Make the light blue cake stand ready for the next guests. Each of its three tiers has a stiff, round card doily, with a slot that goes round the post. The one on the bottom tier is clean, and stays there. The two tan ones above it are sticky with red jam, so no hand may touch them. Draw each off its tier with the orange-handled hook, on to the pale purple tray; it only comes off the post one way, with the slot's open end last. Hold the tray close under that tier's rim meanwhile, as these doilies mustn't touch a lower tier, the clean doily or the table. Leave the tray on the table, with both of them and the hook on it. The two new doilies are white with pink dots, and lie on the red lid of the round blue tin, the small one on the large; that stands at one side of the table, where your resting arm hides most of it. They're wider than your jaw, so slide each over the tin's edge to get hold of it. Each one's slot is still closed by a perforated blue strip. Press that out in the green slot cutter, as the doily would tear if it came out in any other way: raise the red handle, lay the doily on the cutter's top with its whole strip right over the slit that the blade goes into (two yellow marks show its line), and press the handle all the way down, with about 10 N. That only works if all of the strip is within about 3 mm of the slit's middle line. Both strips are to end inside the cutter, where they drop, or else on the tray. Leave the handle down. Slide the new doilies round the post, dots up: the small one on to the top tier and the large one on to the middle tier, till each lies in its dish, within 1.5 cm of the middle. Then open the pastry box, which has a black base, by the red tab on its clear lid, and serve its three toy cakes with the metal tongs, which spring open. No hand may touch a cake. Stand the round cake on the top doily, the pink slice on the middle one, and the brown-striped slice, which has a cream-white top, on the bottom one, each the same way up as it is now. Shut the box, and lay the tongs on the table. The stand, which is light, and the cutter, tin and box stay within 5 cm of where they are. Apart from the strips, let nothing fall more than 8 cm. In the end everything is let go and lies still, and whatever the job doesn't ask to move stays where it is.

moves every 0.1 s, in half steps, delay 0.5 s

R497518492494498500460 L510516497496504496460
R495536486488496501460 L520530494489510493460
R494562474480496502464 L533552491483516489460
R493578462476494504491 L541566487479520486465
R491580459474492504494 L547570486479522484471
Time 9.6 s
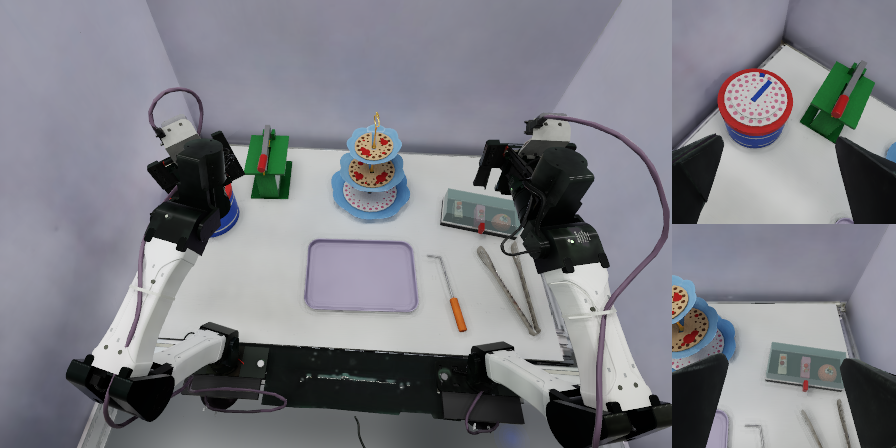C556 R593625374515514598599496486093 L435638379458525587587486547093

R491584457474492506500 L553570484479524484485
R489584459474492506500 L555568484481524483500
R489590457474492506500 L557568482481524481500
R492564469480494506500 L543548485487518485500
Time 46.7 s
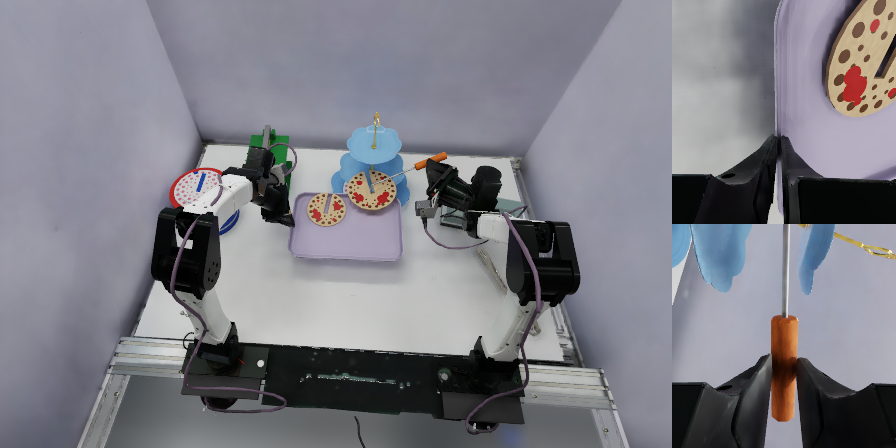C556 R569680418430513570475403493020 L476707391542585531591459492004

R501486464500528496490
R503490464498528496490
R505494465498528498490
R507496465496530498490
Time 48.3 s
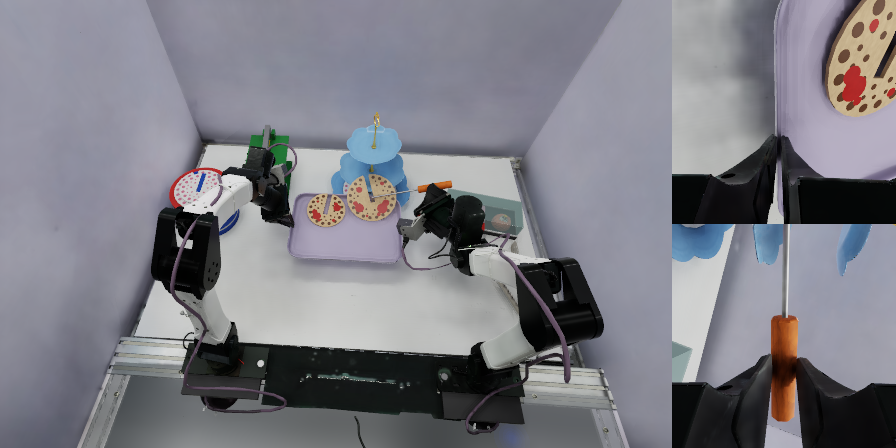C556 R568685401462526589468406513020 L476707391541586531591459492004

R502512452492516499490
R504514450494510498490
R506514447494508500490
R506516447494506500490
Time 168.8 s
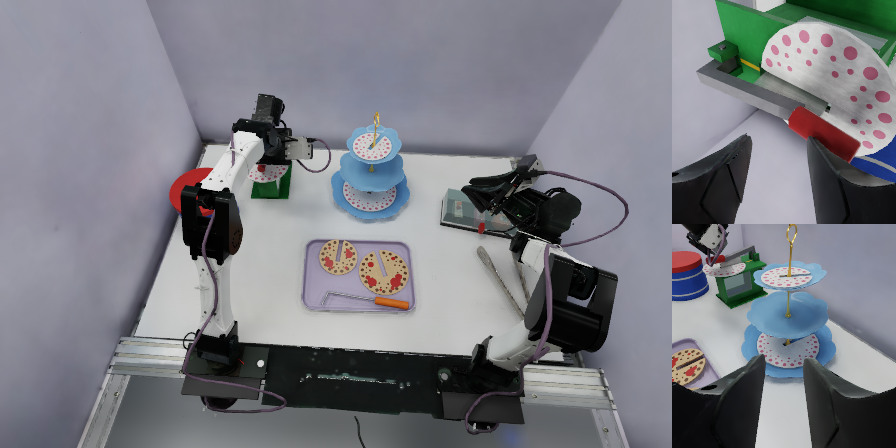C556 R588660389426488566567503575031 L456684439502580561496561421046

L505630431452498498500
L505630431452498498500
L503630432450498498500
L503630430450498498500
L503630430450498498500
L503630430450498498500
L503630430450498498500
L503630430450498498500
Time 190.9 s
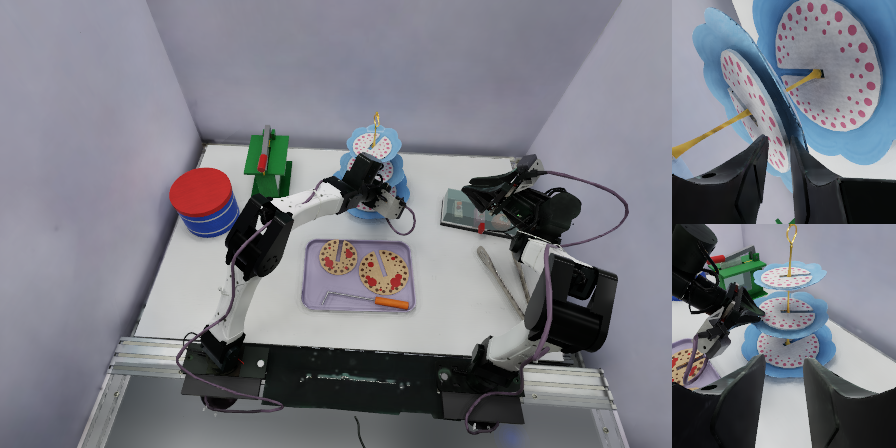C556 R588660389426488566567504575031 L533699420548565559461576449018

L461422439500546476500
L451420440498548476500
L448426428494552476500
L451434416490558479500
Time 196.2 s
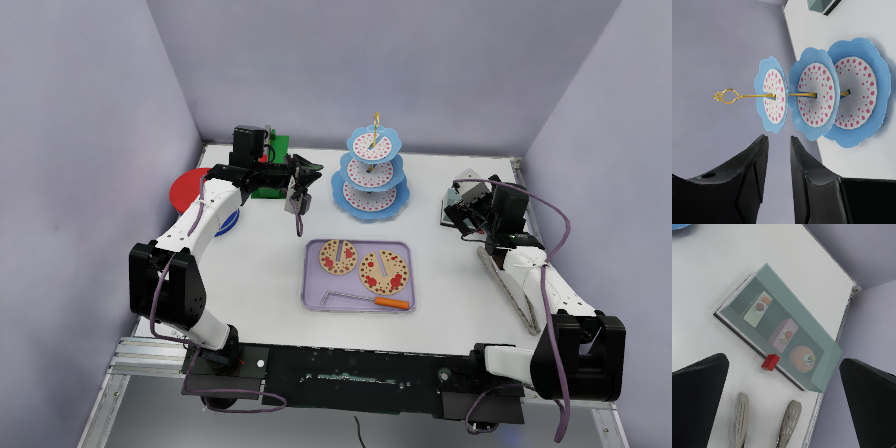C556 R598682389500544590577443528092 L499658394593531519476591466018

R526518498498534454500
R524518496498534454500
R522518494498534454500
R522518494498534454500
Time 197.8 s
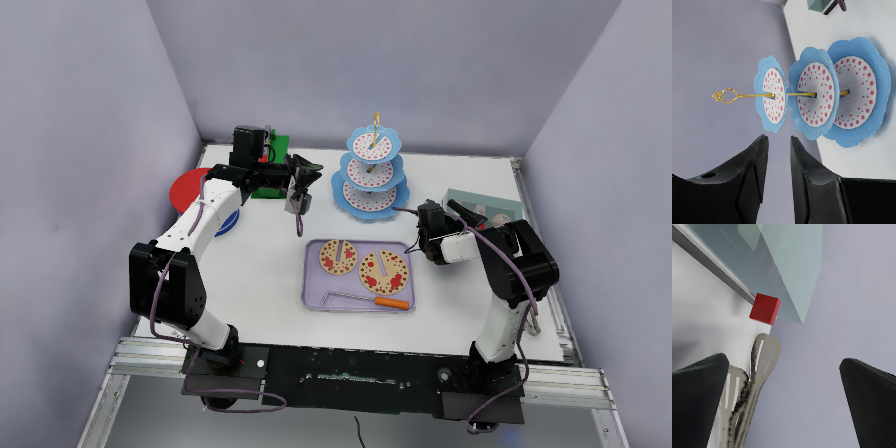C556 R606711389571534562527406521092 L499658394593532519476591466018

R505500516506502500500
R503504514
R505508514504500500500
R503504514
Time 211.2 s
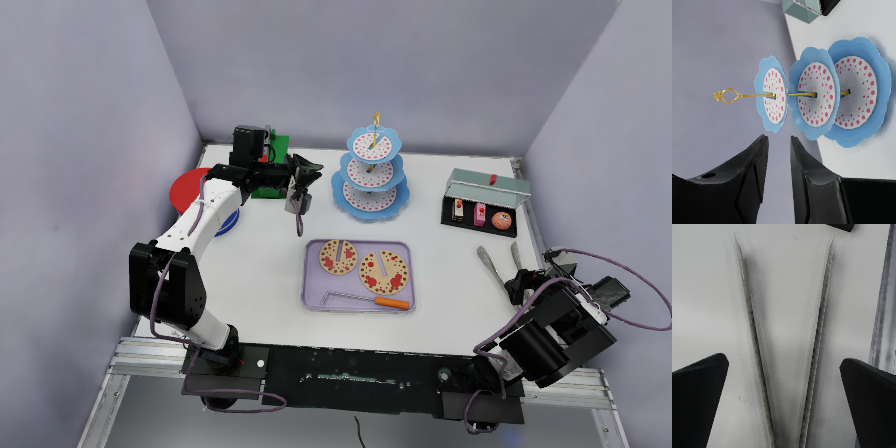C556 R632711348488550586599504512092 L499658394593531519476591466018

R508496501
R508496503
R506498502
R504500500
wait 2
R509510507502502496500
R517520517505502492500
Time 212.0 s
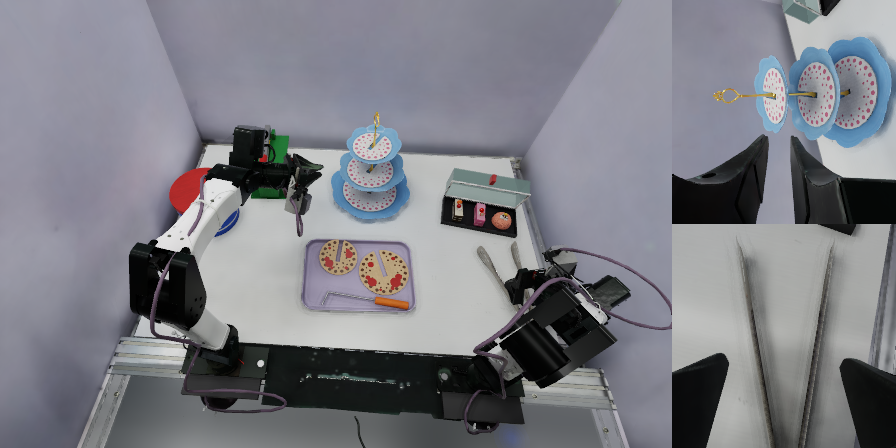C556 R632710349488550586599503512092 L499658394593531519476591466018

R516532519505502492500
R509542517504502494500
R497548510500504500500
R494544506
R494540502498504502500
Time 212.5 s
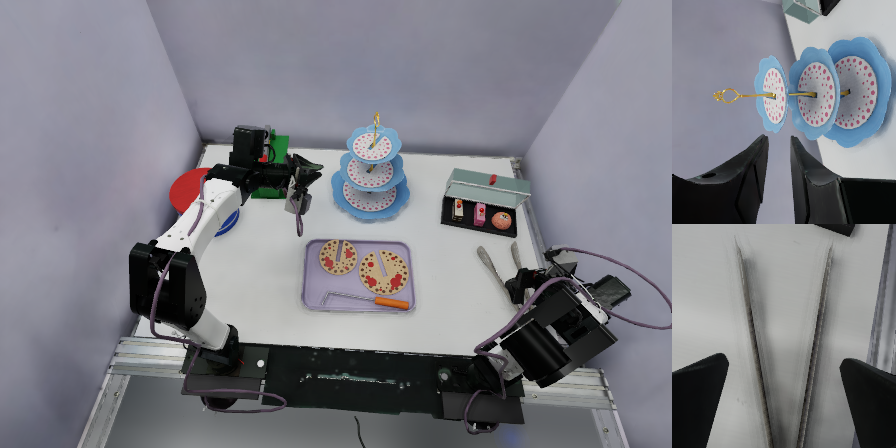C556 R633710349488549586599502512092 L499658394593531519476591466018

R496528498
R496526498496504502500
R492526497496504504500
R488532495494504506500
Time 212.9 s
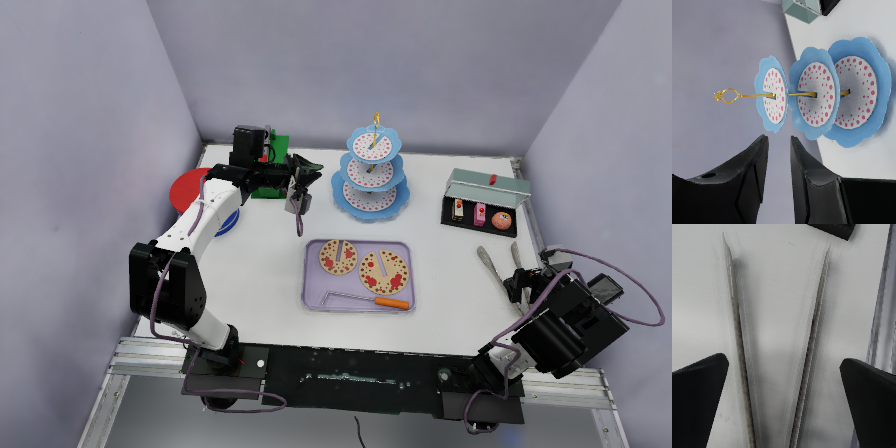C556 R634715352488548587599500514092 L499658394593531519476591466018

R487534493494504506500
R487534493494504506500
R487528493496504506500
R489522493496506504500
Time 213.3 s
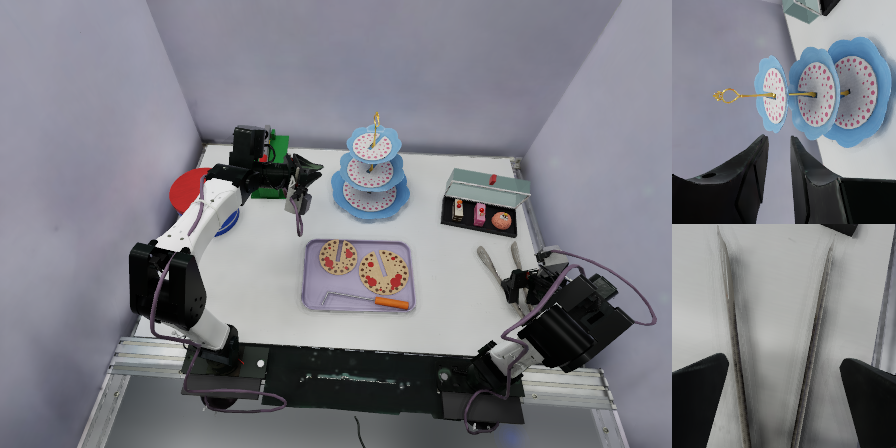C556 R634718353487548587599499515092 L499658394593531519476591466018

R491518491496506504500
R491514491496506504500
R493512490496506504500
R491514491496506504500
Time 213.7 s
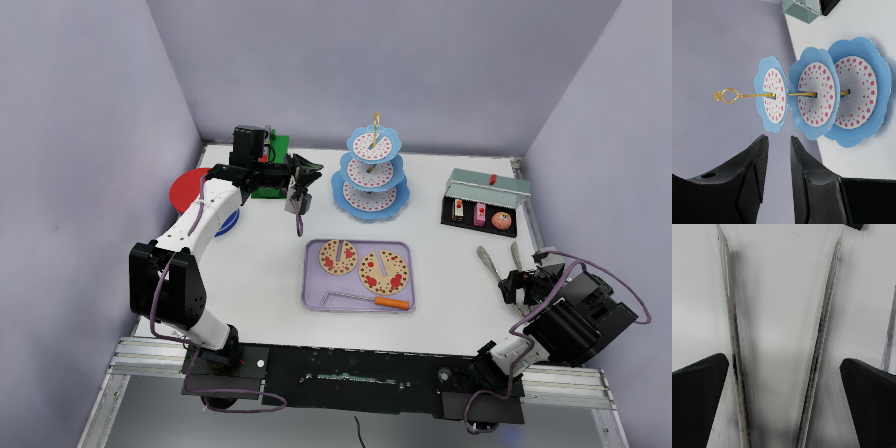C556 R633721354486549586599501516092 L499658394593531519476591466018

R493512492496504504500
R496506496
hold
hold
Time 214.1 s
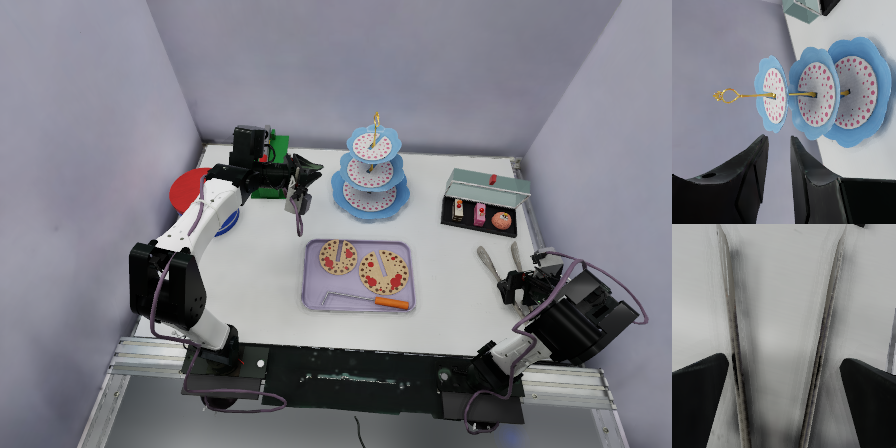C556 R633722354486549586599501515092 L499658394593531519476591466018

hold
hold
R500500498500500500460
R500500498500500500460
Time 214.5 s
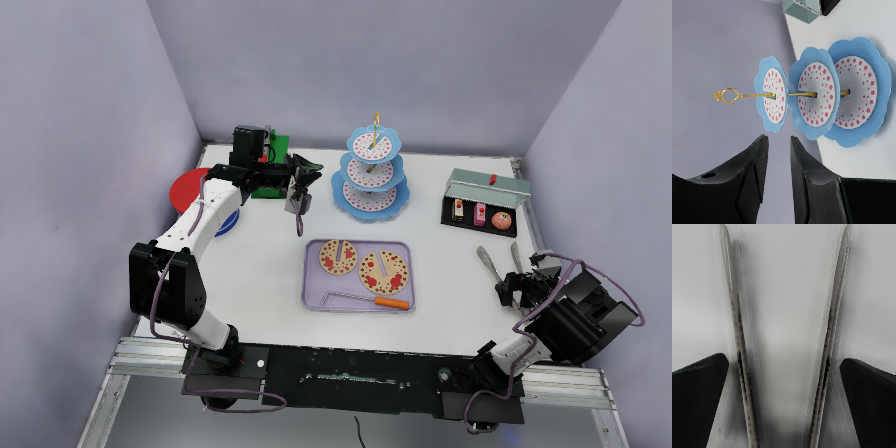C556 R632724353487550586599503513092 L499658394593531519476591466018

R500500498500500500470
R500500500500500500494
hold
hold
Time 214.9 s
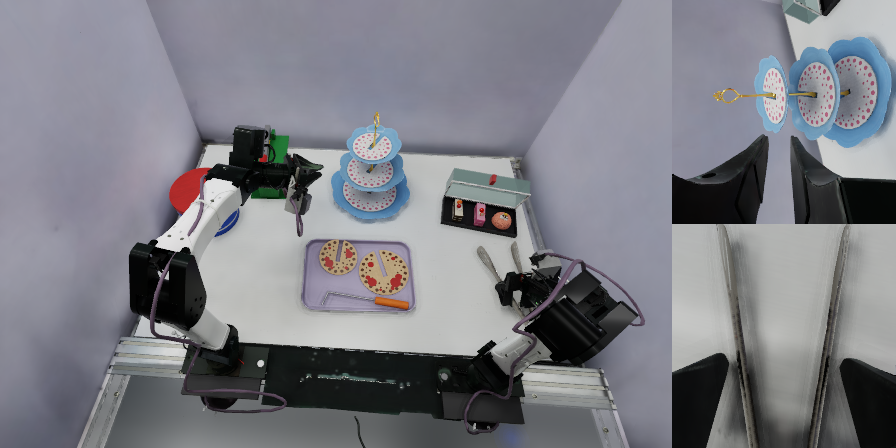C556 R632724353487550586599503513087 L499658394593531519476591466018

hold
hold
hold
hold
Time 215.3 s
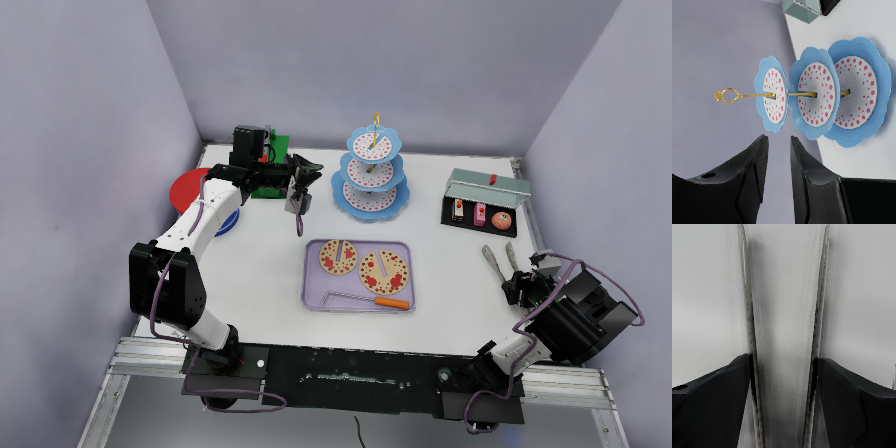C556 R632724353487550586599503513053 L499658394593531519476591466018

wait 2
R498494500
R498488498
R500472500
R500458500
R502446504
R509440509
R515444513494512500500
R517452513488522505500
R517458517484532505500
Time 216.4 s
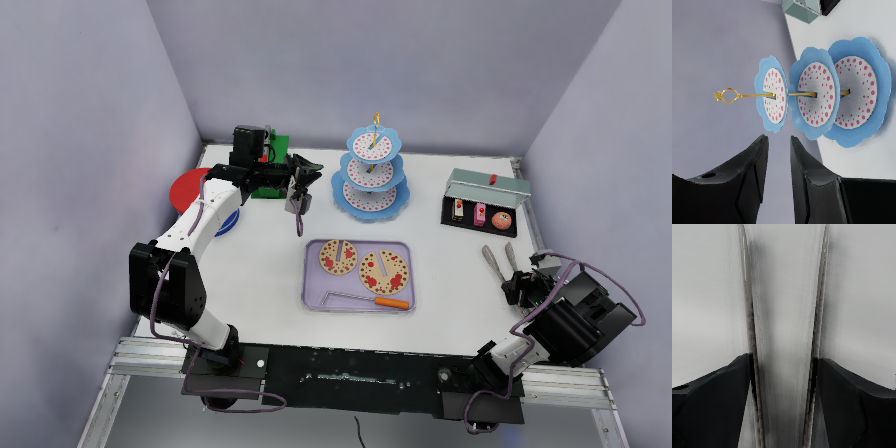C556 R631722352487551585599504513053 L499658394593531519476591466018

R526456522482540503500
R529452534482546501500
R531446542482550497500
R530444552486548495500
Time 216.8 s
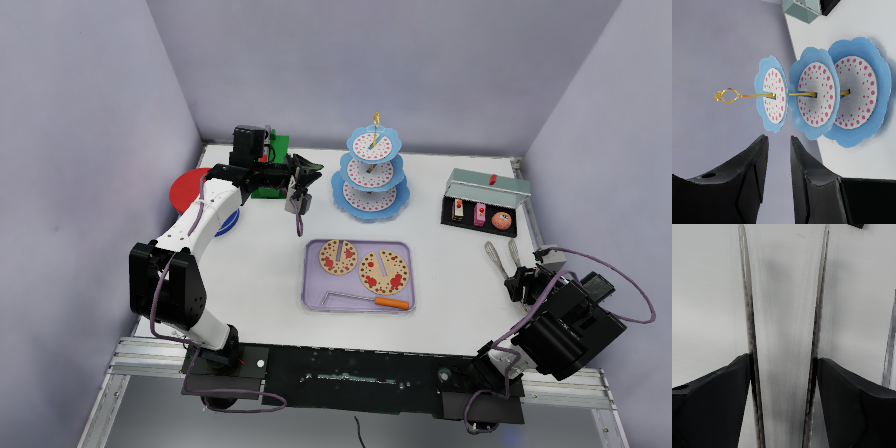C556 R631717353489552585599504511053 L499658394593531519476591466018

R530442556487544493500
R533446566493536492500
R534452574497528492500
R534466574502520494500
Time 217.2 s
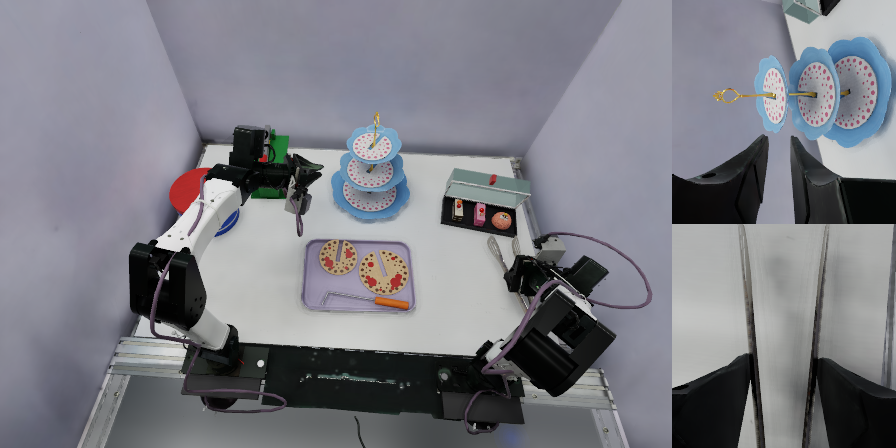C556 R630713356500561579600507495053 L499658394593531519476591466018

R532474570504514494500
R531474566508510493500
R530466556511508491500
R528464556513506491500
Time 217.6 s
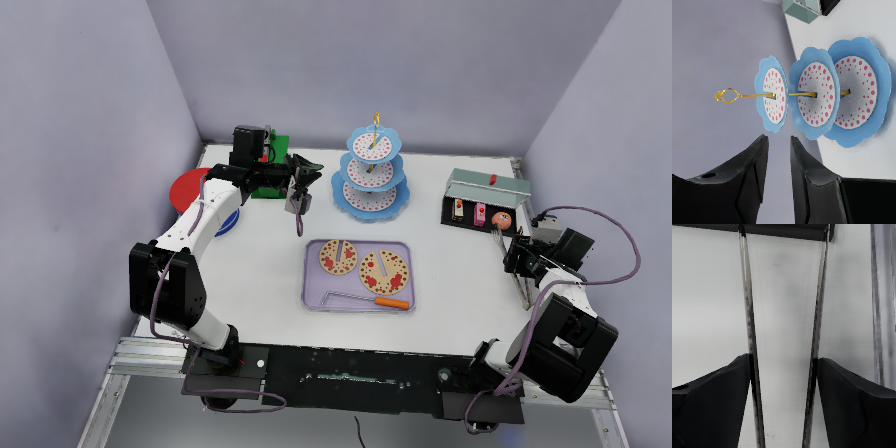C556 R630708364511566574598504483053 L499658394593531519476591466018

R528462554515504491500
R526464556515502491500
R526466554513502491500
R524464552513502491500
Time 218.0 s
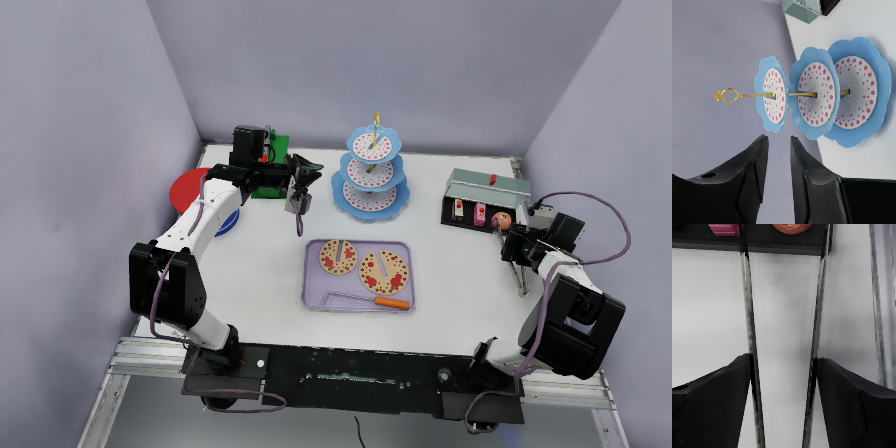C556 R631710371513570570597504478053 L499658394593531519476591466018

R526462548513502489500
R526462548513502489500
R526464548513502491500
R524464546513502491500
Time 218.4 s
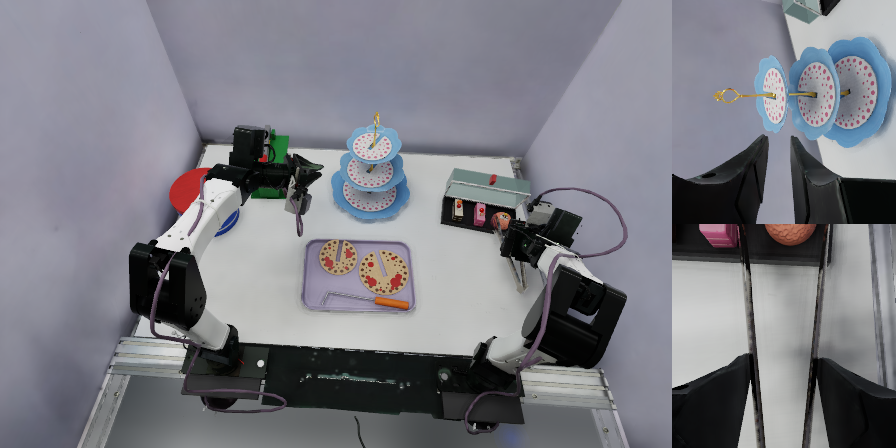C556 R632711374513571570597505477053 L499658394593531519476591466018

R523464542515502491500
R521462536515502491500
R523460536515502491500
R521462534513502491500
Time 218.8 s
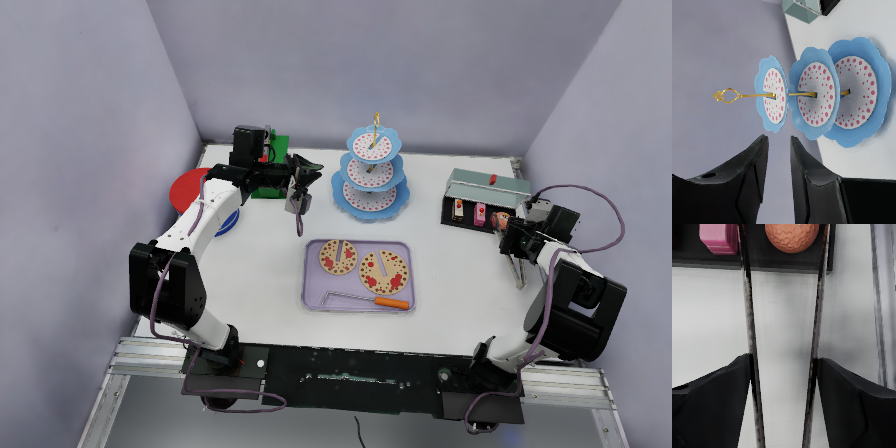C556 R632711376512571569597504478053 L499658394593531519476591466018

R521462533513502491500
R518466531511502491500
R514476521510502493500
R507490510
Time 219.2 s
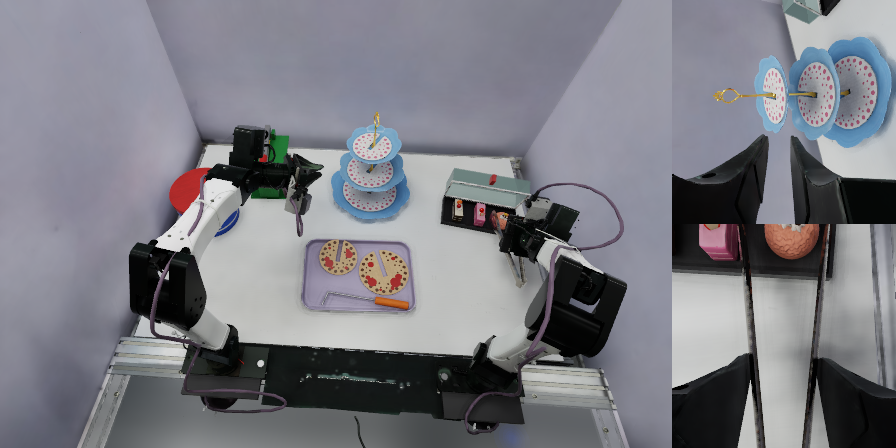C556 R633711377512570570597504478053 L499658394593531519476591466018

hold
R500504498
R498504496
R498506496
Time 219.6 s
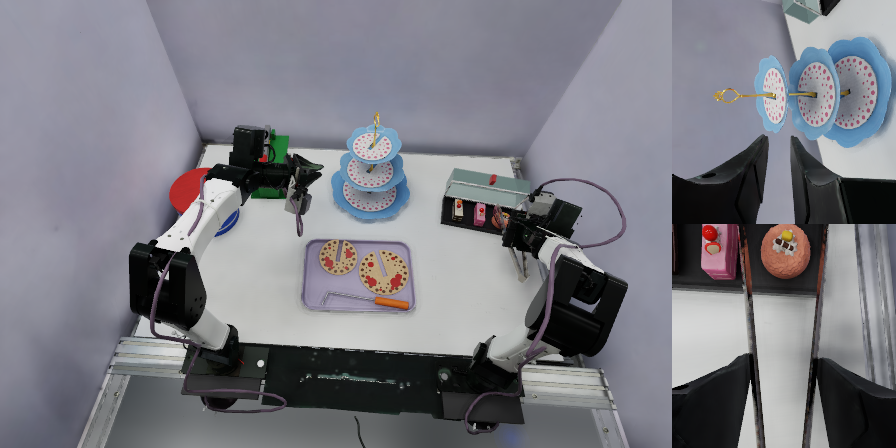C556 R635707381515567573597502478053 L499658394593531519476591466018

R498504496
R498504496
R498504496
R498504496
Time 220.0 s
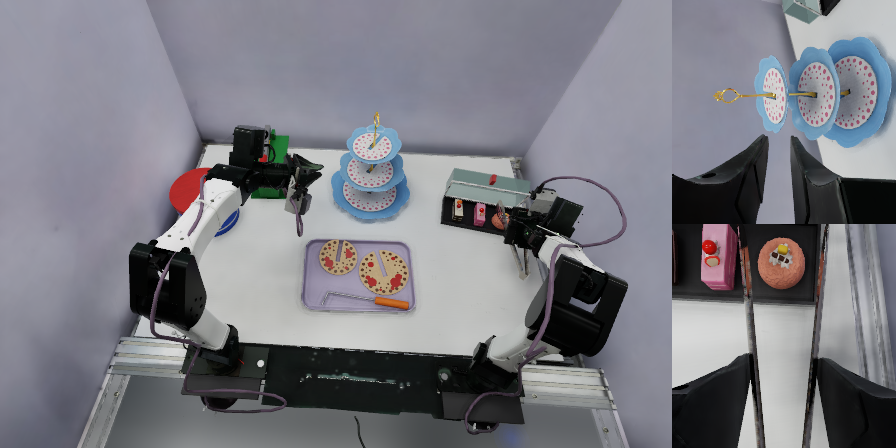C556 R635706382516565574597501477053 L499658394593531519476591466018

R498504496
R498504496
R498508506500500500500
R497514516504500500500
R497528516
R499536514
R500532506
R500532500
R500526498500500498500
R498526496
R498528494498500500500
R495528492
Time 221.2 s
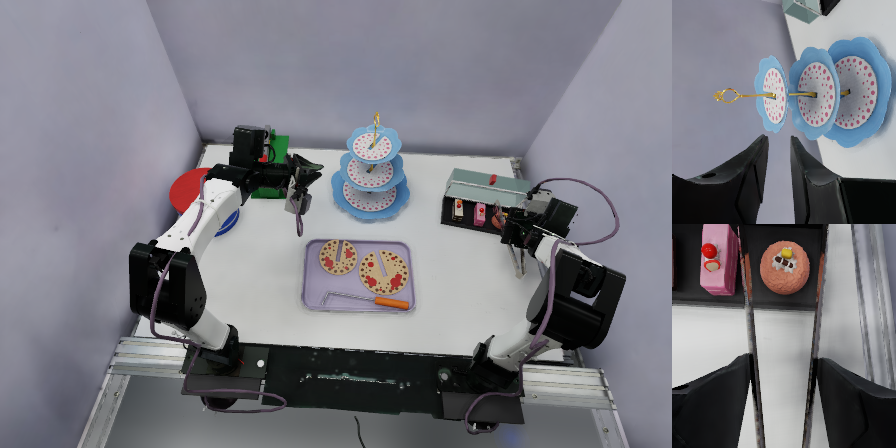C556 R635710384516565575597502478053 L499658394593531519476591466018

R495526492496500500500
R495526492
R498522494
R498518494
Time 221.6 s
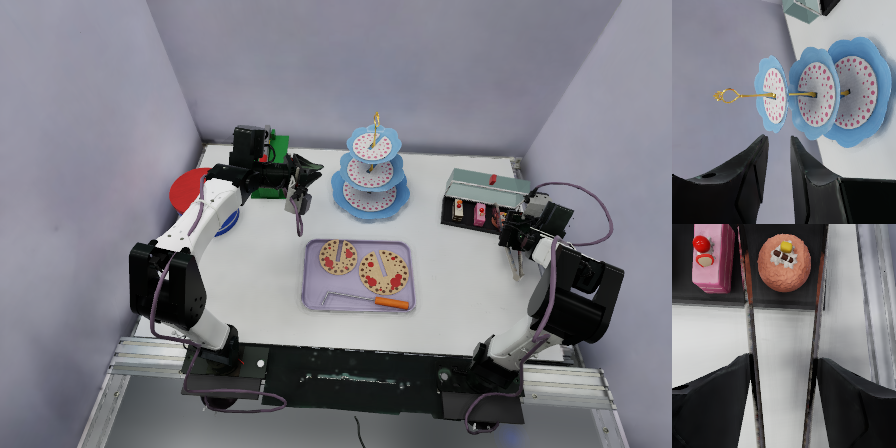C556 R635713384516564575597502477053 L499658394593531519476591466018

R498514494
R498512494
R498510494
R498510494
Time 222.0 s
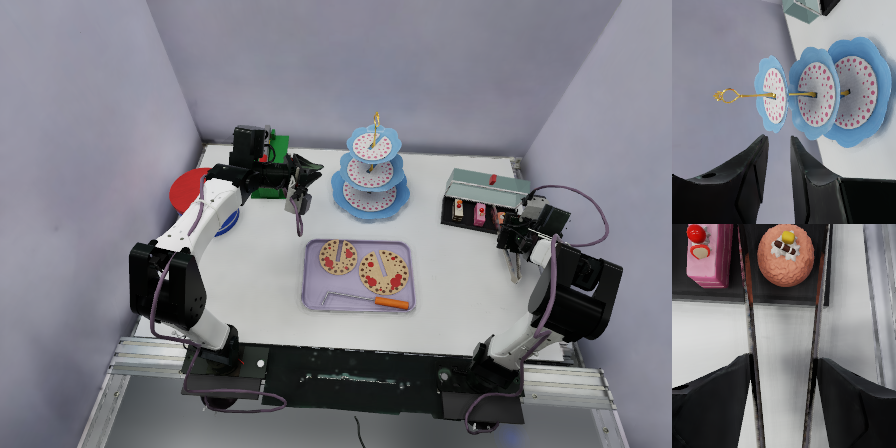C556 R635715384516565574597502477053 L499658394593531519476591466018

R498506496
hold
hold
hold
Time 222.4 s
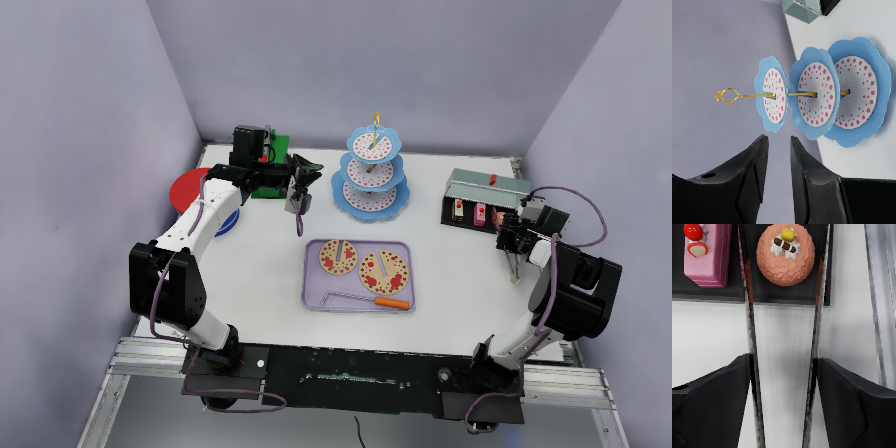C556 R635717383516565574597502477053 L499658394593531519476591466018

hold
R502500500500500502475
R500500500500500502475
R500500500500500502482
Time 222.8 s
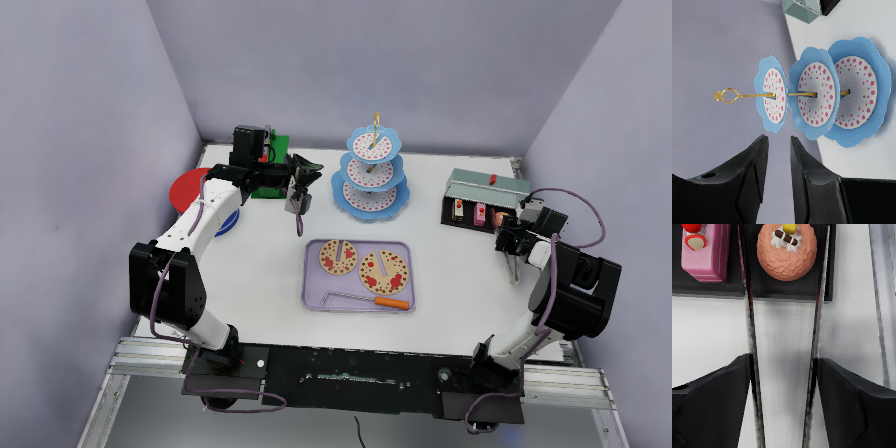C556 R634717383516566574597502477053 L499658394593531519476591466018

R500500500500500500484
R500500500500500502484
R500500500500500500484
hold
hold
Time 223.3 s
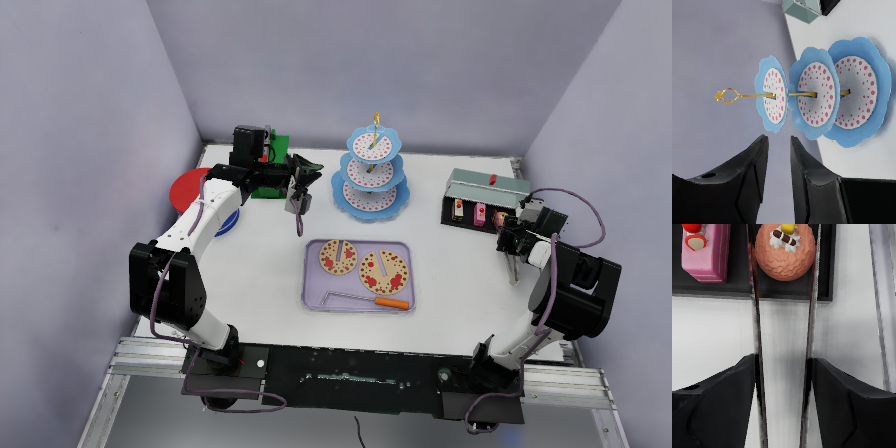C556 R634717383516566574597502477045 L499658394593531519476591466018

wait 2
R500482500
R500466500
R500448500
R500432500
R488428477498490500490
R476428456496480500490
R474444452496478502490
R473446442496476500490
R471448432496476500490
R451438440496478500490
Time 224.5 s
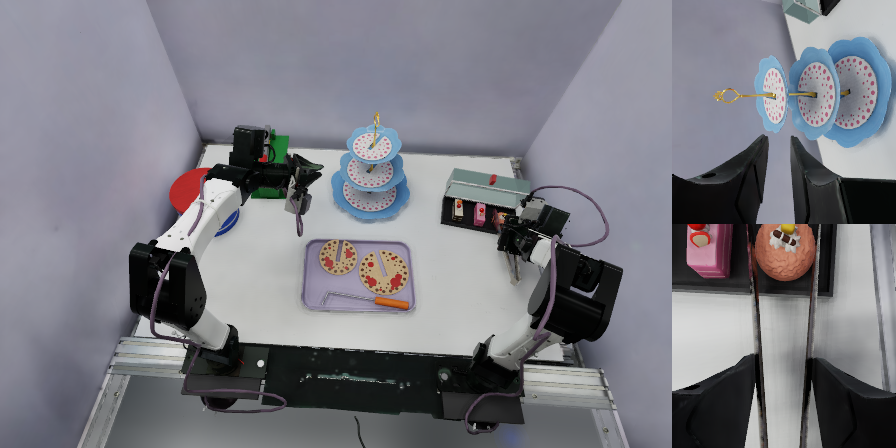C556 R634714382515568572597502477044 L499658394593531519476591466018

R436428453496478498490
R412428479496478498490
R396426498494474500490
R391416513498474498490
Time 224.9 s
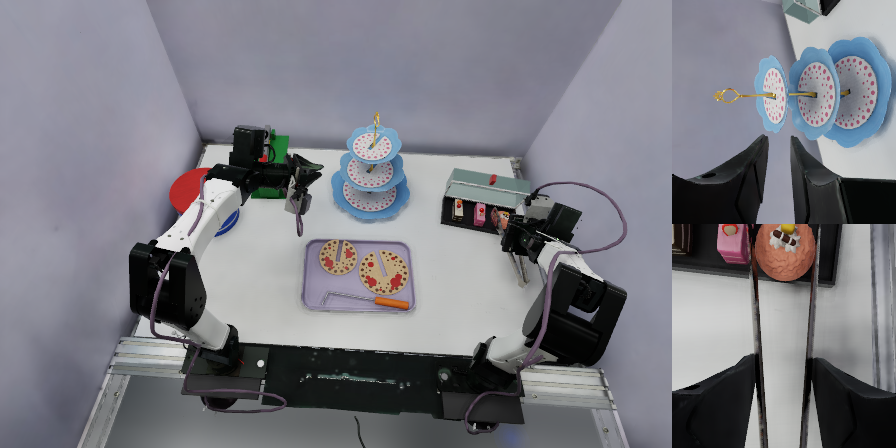C556 R630706375509568572599503485044 L499658394593531519476591466018

R397406516500480496490
R401406512502482496490
R402406510500484496490
R404408509500484496490
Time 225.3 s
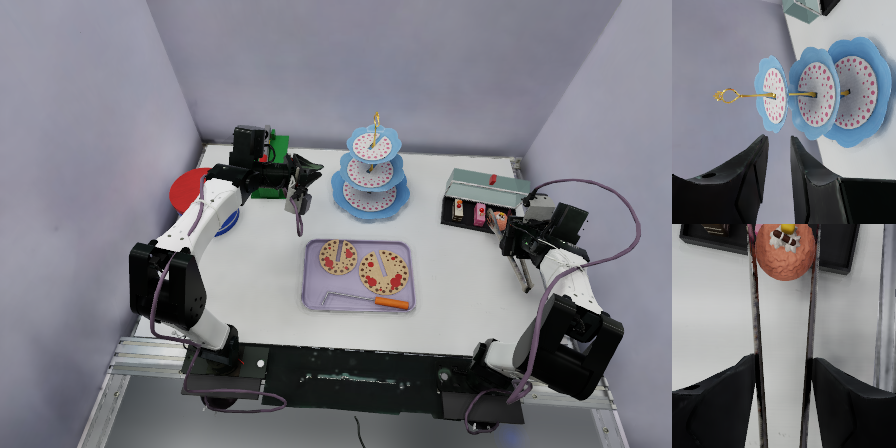C556 R622698370503569573600502494044 L499658394593531519476591466018

R404408509500484496490
R402412510498484496490
R402420510496484496490
R404424509496484496490
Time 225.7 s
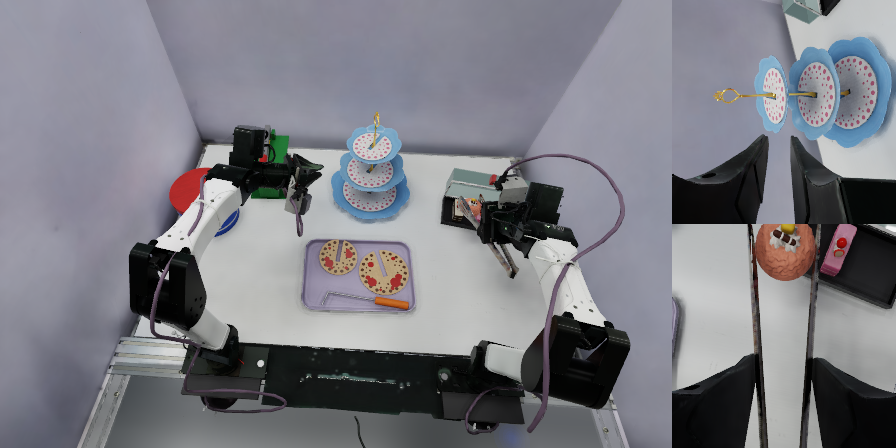C556 R601685375491568572599500513044 L499658394593531519476591466018

R404422509496484496490
R409422519500484496490
R412422527504486498490
R438448531504492498490
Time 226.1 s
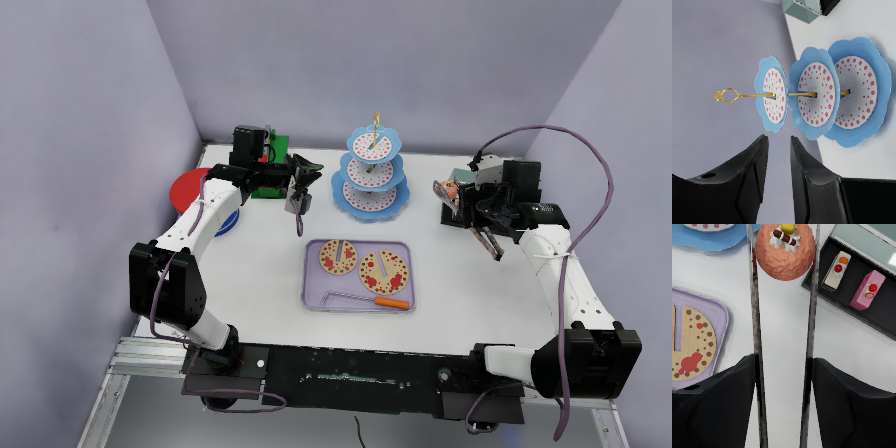C556 R586672378483567572597498525044 L499658394593531519476591466018

R464470527
R486484523
R494484521502504500490
R491478519
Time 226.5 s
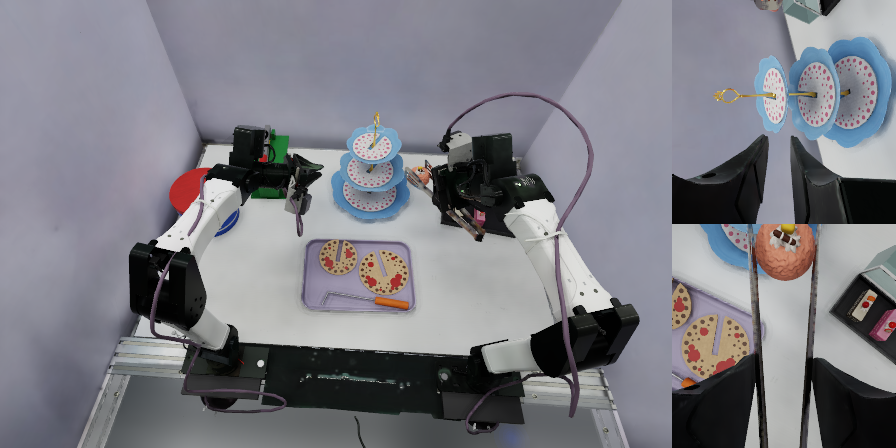C556 R568661383474567569592497538044 L499658394593531519476591466018

R491474515506502502490
R491472517508502501490
R489474517506502502490
R489476519506502502490
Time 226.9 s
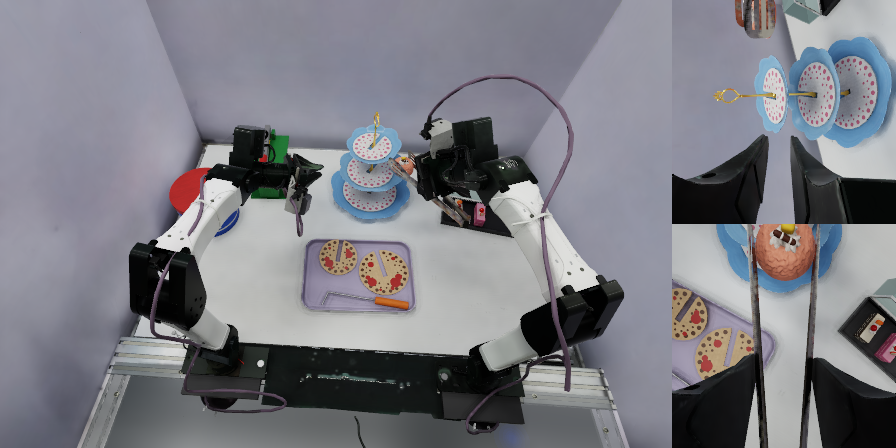C556 R561659388472568568591496542044 L499658394593531519476591466018

R491476519506502502490
R495476510508502499490
R498472506508502501490
R498470504508502501490
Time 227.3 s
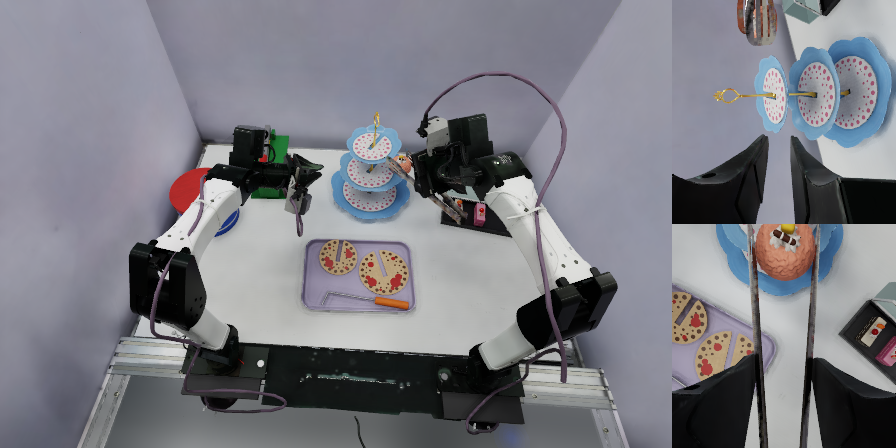C556 R560660390472568567591497542044 L499658394593531519476591466018

R498470506508502501490
R498470506508502501490
R498472504508502501490
R500484502
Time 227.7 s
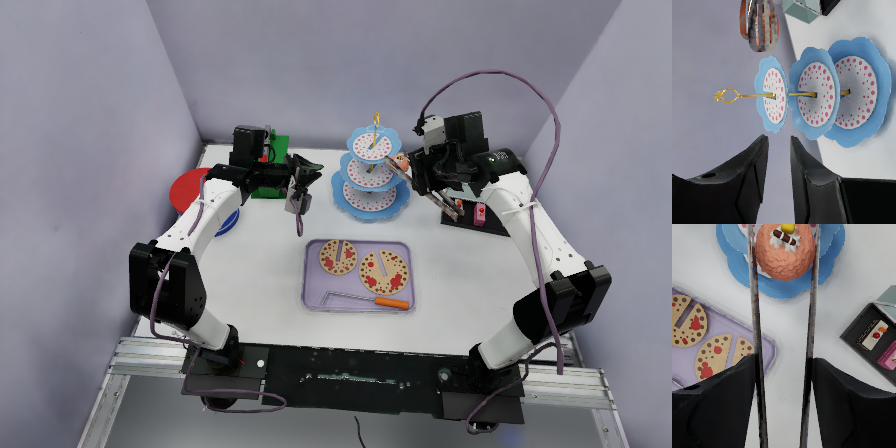C556 R559660392472569567591497542044 L499658394593531519476591466018

R500494500
R502494500
R500494498
R500494498
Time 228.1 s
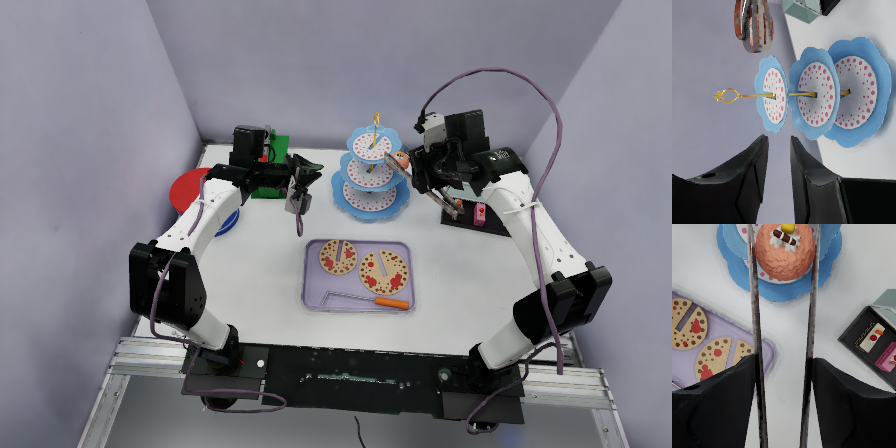C556 R558658392472567568591496542044 L499658394593531519476591466018

R500496498
R500496498
R500496498
R500496498
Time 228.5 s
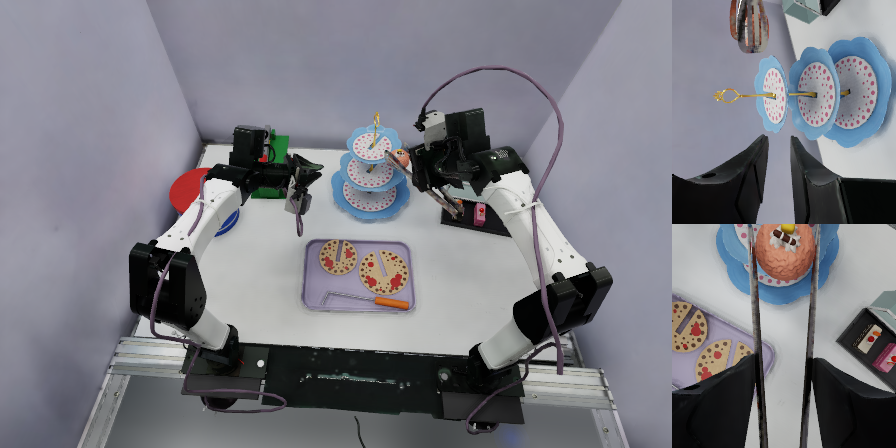C556 R558657392472567569591496541044 L499658394593531519476591466018

R500496498
R500496500
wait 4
R498502506
R495502512
R486504529
R479504546
R473512562
R471524566
R473530562494502498490
R474528558
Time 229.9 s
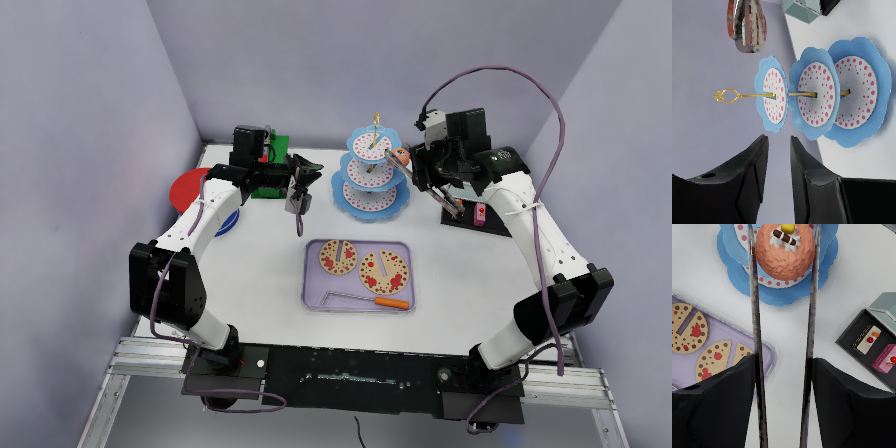C556 R558656392472566570591496541044 L499658394593531519476591466018

R478526550498500498490
R481526546
R488524531
R490526527
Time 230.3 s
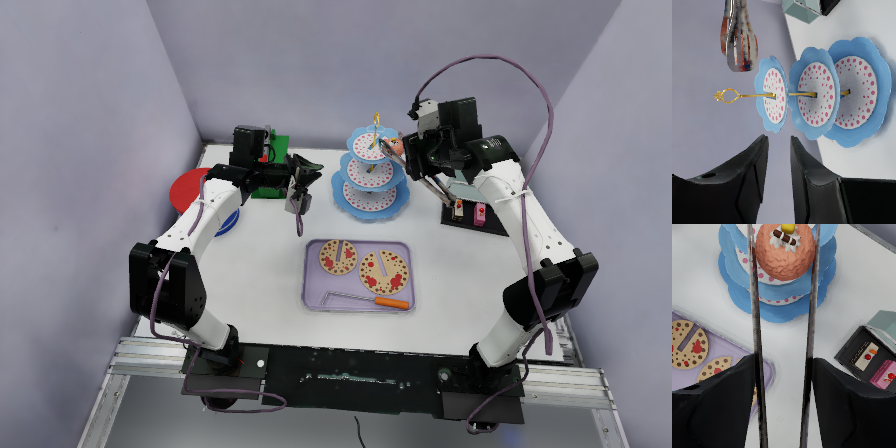C556 R554655400471564571591496541044 L499658394593531519476591466018

R492530521500500500490
R493534519
R495542514
R498550506494500496490
